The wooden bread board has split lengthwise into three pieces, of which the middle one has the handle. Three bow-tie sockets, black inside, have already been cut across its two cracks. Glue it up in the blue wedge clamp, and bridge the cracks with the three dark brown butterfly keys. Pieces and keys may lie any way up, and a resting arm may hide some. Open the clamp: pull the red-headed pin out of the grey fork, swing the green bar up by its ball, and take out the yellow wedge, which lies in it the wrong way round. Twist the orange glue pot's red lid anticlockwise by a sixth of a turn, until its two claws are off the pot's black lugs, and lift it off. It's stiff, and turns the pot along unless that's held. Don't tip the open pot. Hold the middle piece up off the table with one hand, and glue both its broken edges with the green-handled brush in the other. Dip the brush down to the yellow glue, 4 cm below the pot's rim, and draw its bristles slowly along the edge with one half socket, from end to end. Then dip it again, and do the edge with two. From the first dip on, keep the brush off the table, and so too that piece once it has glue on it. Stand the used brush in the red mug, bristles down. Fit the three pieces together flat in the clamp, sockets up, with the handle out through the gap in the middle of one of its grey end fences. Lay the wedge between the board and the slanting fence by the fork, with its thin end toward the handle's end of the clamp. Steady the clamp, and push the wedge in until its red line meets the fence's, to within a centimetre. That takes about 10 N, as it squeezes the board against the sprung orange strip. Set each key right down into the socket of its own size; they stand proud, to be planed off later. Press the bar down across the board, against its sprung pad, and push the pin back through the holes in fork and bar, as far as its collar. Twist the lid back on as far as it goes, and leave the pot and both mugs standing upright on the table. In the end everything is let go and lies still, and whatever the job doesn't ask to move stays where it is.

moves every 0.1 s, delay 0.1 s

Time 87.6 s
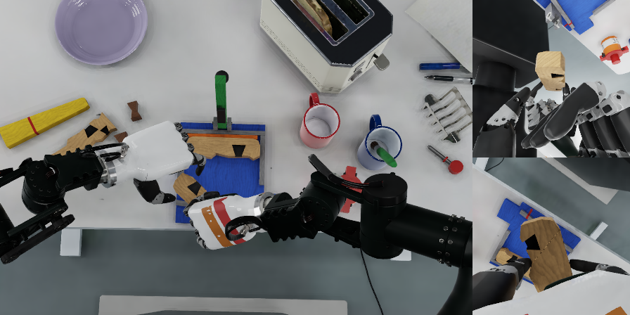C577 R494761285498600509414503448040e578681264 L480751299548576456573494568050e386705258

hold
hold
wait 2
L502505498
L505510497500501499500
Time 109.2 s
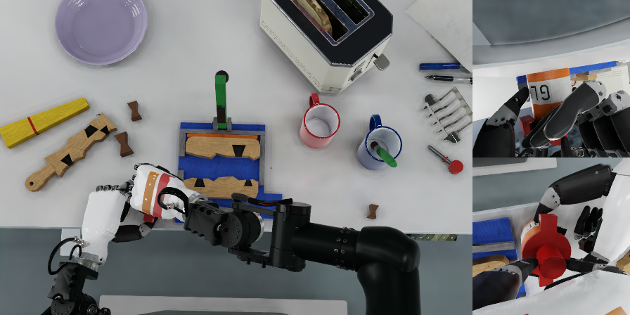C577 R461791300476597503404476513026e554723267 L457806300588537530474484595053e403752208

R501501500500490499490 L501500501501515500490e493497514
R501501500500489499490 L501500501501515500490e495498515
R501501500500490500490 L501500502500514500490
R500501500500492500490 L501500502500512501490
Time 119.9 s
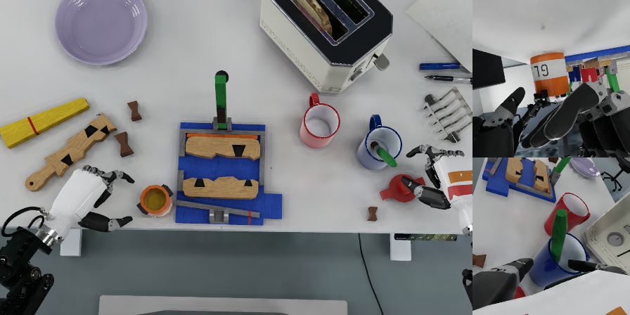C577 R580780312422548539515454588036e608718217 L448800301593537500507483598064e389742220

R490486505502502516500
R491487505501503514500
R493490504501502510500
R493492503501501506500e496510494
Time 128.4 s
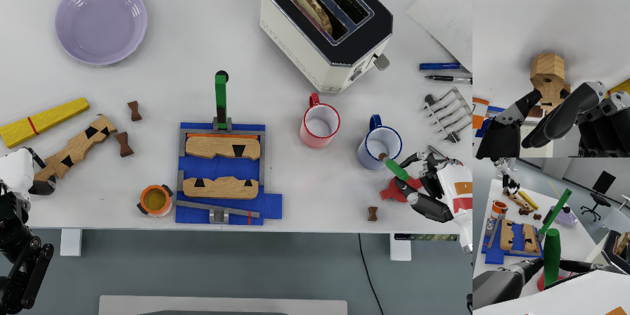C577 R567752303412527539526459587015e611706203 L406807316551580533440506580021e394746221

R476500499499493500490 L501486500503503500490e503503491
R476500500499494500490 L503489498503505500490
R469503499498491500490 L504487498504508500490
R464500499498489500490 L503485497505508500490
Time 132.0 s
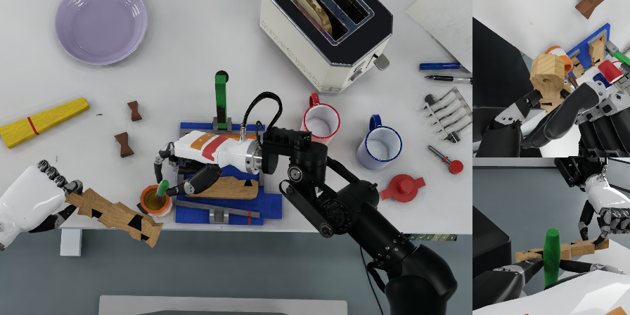C577 R470760300424529441436483575015e568731259 L429777297568574503545456578021e374724211

L503497500
L502498500
L502498501
L501499501
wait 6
R499504500
R498507500500500501490
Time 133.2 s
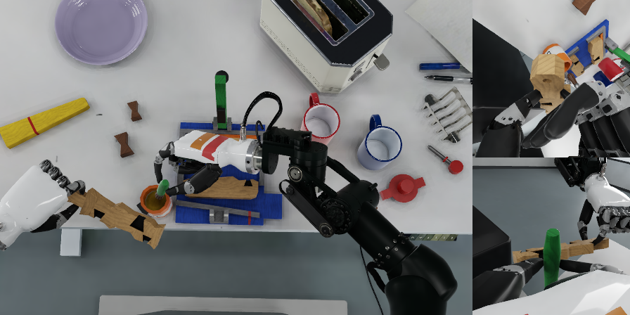C577 R470760300424529442436483575015e568731259 L430776297568573503546455577021e374724211

R497515499500499502490
R496521499
R497514499
R497511499
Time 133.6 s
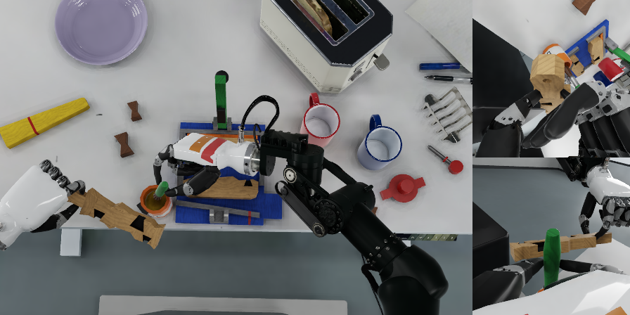C577 R469766300424528441435482574015e565732259 L430776297568573503546455577021e374724211

R497513500
R497515499
R497511499
R498509499
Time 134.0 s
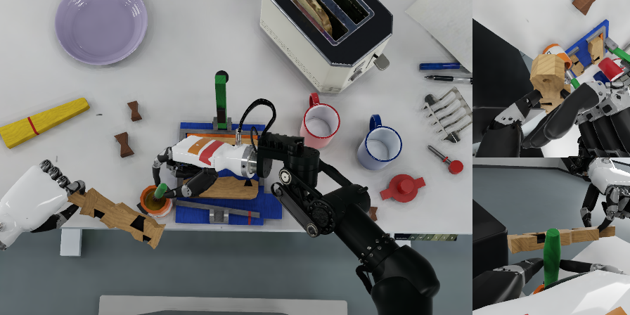C577 R468771300424528441435482574015e563734259 L430776297568573503546455577021e374724211

R498508499500500501490
R498508499
R498508499e498497503
R499505499e500496503
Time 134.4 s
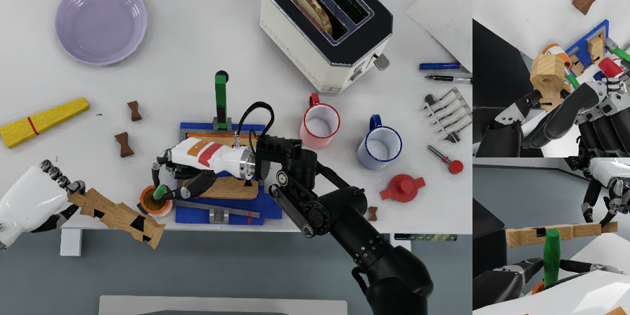C577 R467774300424527441436481574015e561734259 L430776297568573503546455577021e374724211

R500503500
R500504500
R500504500
R500503499
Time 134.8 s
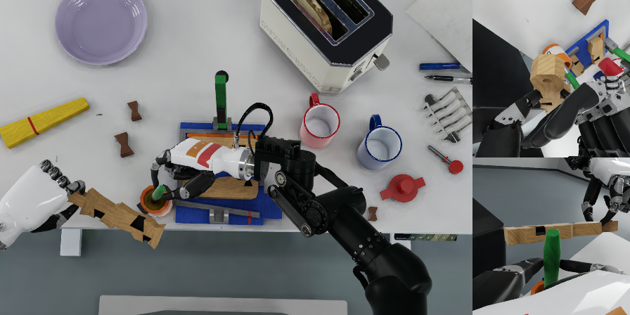C577 R466775300424527441436480574015e561734260 L430776297568573503546455577021e374724211

R501503499
R501503499
R501503500
R501503500
R501503500
R501503499
R502499499
R503495500
R504485501
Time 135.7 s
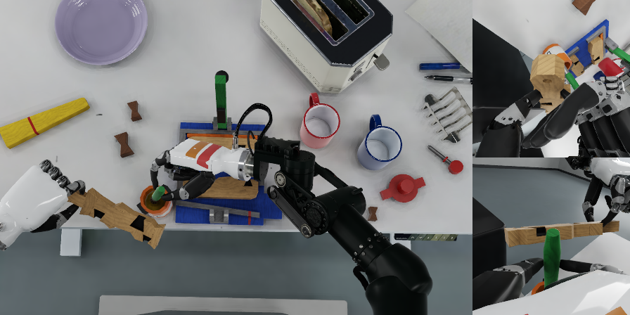C577 R467775300424528441435481574015e561733260 L430776297568573503546455577021e374724211

R504475500
R502467501
R502465502500501502490
R493463506498504505490
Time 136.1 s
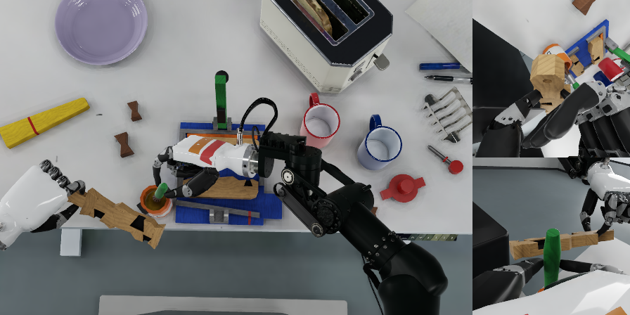C577 R468766300424528441436482575015e565731260 L430776297568573503546455577021e374724211

R486465510497506507490
R475467511495507509490
R467467512493509511490
R467471508493509511490
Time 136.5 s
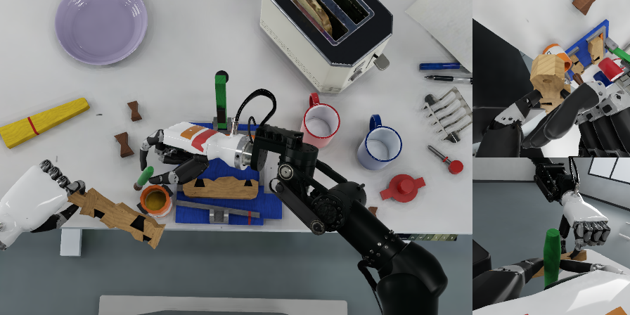C577 R462753305416517448446481582015e564731260 L430776297568573503546455577021e374724211

R471476505493508511490e485503501
R478483500495505508490e490500502
R485489498498503504490
R492492499499501503490
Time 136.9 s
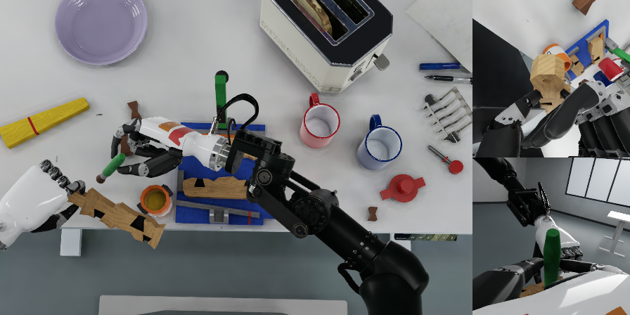C577 R451746307410503457457482589015e558733261 L430776297568573503546455577021e374724211

R497495499
R500496500
R500495499
R499495500
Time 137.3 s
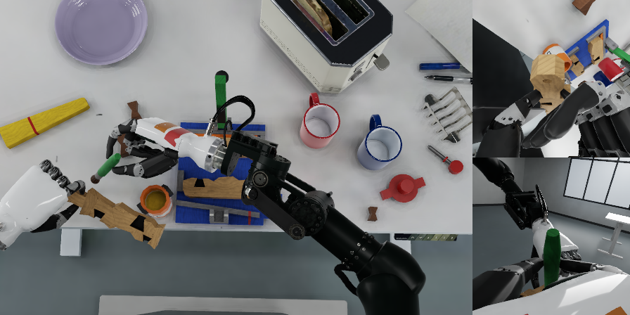C577 R450745307410501457458482589015e557733261 L430776297568573503546455577021e374724211

R500498501
hold
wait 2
R500501497500498501490
R500502495500497502490
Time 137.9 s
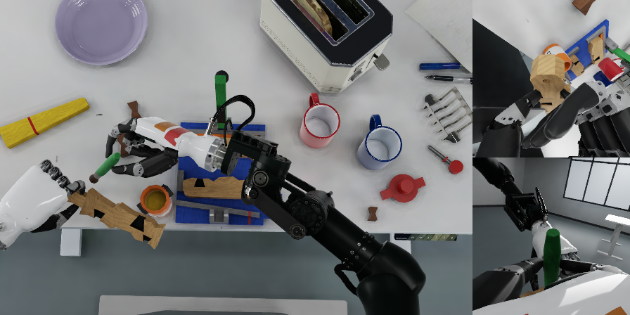C577 R450744306410500457457482589015e557733261 L430776297568573503546455577021e374724211

R500505495500497501490
R499506494500497501490
R499506495e501495504
R499505496e502494504
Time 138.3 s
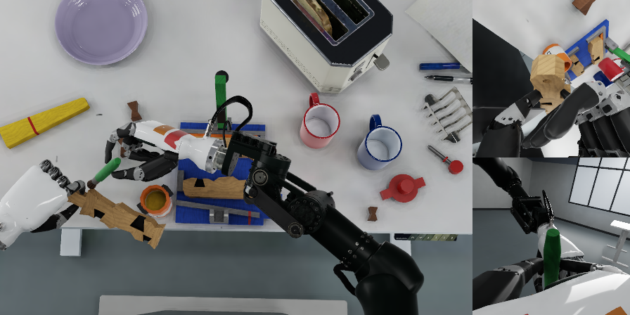C577 R450745304412498453454481587015e557733261 L430776297568573503546455577021e374724211

R500504498
R500502498
hold
hold
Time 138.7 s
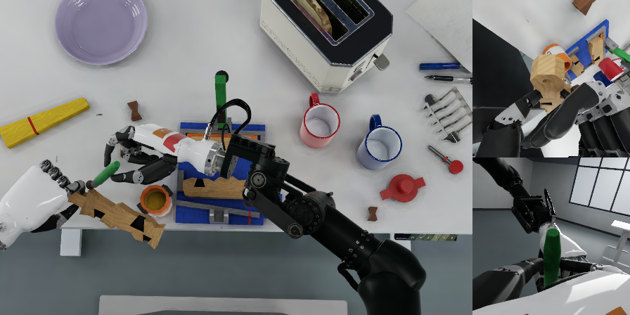C577 R450746303412498453454481587015e558732261 L430776297568573503546455577021e374724211

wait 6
R501500499500499500490
R502501498
R504502498
R505501495
